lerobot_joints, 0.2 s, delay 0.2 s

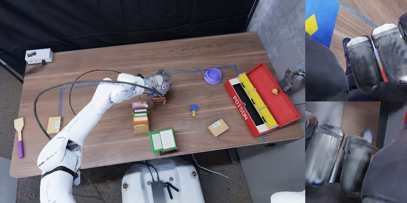R joints -34 -61 3 -62 -43 17 59, 511 -672 154, -29 -3 -96, -78 58 22, 54, tips -57 -134 241, -55 -199 241, -25 -147 137, -3 -149 134, 15 -155 126. L joints -1 31 62 -86 111 -44 14, 646 -41 155, 83 0 -56, 0 -100 0, 87, tips -84 117 227, -88 221 225, -35 153 129, -16 156 127, 5 164 120. Camera 117 77 1038, 43 -8 -90, -18 -98 0
{"right_j1.pos": -33.9, "right_j2.pos": -60.8, "right_j3.pos": 2.9, "right_j4.pos": -61.8, "right_j5.pos": -43.4, "right_j6.pos": 16.6, "right_j7.pos": 59.0, "right_grip.pos": 57, "right_thumb_x.pos": -57.1, "right_thumb_y.pos": -134.2, "right_thumb_z.pos": 240.6, "right_index_x.pos": -55.0, "right_index_y.pos": -199.4, "right_index_z.pos": 241.2, "right_middle_x.pos": -24.5, "right_middle_y.pos": -146.6, "right_middle_z.pos": 136.6, "right_ring_x.pos": -3.3, "right_ring_y.pos": -148.8, "right_ring_z.pos": 133.8, "right_little_x.pos": 14.9, "right_little_y.pos": -154.9, "right_little_z.pos": 126.1, "left_j1.pos": -1.0, "left_j2.pos": 30.6, "left_j3.pos": 62.5, "left_j4.pos": -86.4, "left_j5.pos": 111.5, "left_j6.pos": -44.0, "left_j7.pos": 14.4, "left_grip.pos": 93, "left_thumb_x.pos": -84.4, "left_thumb_y.pos": 116.7, "left_thumb_z.pos": 226.8, "left_index_x.pos": -88.2, "left_index_y.pos": 221.1, "left_index_z.pos": 225.4, "left_middle_x.pos": -34.6, "left_middle_y.pos": 152.9, "left_middle_z.pos": 128.6, "left_ring_x.pos": -15.7, "left_ring_y.pos": 155.6, "left_ring_z.pos": 126.9, "left_little_x.pos": 5.1, "left_little_y.pos": 163.9, "left_little_z.pos": 119.7}

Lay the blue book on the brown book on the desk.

{"right_j1.pos": -33.9, "right_j2.pos": -60.8, "right_j3.pos": 2.9, "right_j4.pos": -61.8, "right_j5.pos": -43.4, "right_j6.pos": 16.6, "right_j7.pos": 59.0, "right_grip.pos": 58, "right_thumb_x.pos": -56.9, "right_thumb_y.pos": -134.6, "right_thumb_z.pos": 240.5, "right_index_x.pos": -55.0, "right_index_y.pos": -199.4, "right_index_z.pos": 241.2, "right_middle_x.pos": -24.5, "right_middle_y.pos": -146.6, "right_middle_z.pos": 136.6, "right_ring_x.pos": -3.3, "right_ring_y.pos": -148.8, "right_ring_z.pos": 133.8, "right_little_x.pos": 14.9, "right_little_y.pos": -154.9, "right_little_z.pos": 126.1, "left_j1.pos": -0.1, "left_j2.pos": 30.4, "left_j3.pos": 63.4, "left_j4.pos": -85.0, "left_j5.pos": 112.7, "left_j6.pos": -42.3, "left_j7.pos": 15.3, "left_grip.pos": 96, "left_thumb_x.pos": -84.2, "left_thumb_y.pos": 117.3, "left_thumb_z.pos": 227.0, "left_index_x.pos": -87.9, "left_index_y.pos": 220.4, "left_index_z.pos": 225.6, "left_middle_x.pos": -34.6, "left_middle_y.pos": 152.9, "left_middle_z.pos": 128.6, "left_ring_x.pos": -15.7, "left_ring_y.pos": 155.6, "left_ring_z.pos": 126.9, "left_little_x.pos": 5.1, "left_little_y.pos": 163.9, "left_little_z.pos": 119.7}
